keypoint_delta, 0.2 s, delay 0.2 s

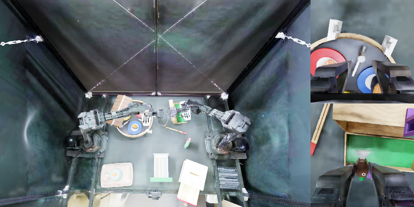R 211 1166 434, -4 100 0, -19 -1 98, 19. L -68 1094 372, 0 100 0, 0 0 -100, 37. Camera 1245, 0 91 42, 100 0 0

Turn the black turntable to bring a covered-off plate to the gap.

R498516513496499513501499487 L500500500500500505500500496
